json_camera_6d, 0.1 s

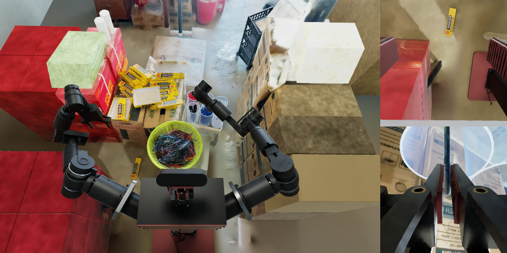R 217 -113 1486, 52 17 84, -42 -80 42, 7. L -508 2 1218, -3 43 90, 100 -1 4, 86. Camera 1442, 2 -47 -88
{"right": {"position": [0.217, -0.113, 1.486], "rotation": [-0.745, 0.571, 0.346, -0.418, -0.803, 0.425], "gripper": 0.007}, "left": {"position": [-0.508, 0.002, 1.218], "rotation": [-0.030, -0.901, 0.432, 0.999, -0.015, 0.040], "gripper": 0.086}}

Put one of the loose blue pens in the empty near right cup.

{"right": {"position": [0.217, -0.106, 1.495], "rotation": [-0.744, 0.575, 0.339, -0.424, -0.800, 0.425], "gripper": 0.000}, "left": {"position": [-0.508, 0.002, 1.218], "rotation": [-0.032, -0.901, 0.433, 0.999, -0.015, 0.041], "gripper": 0.086}}
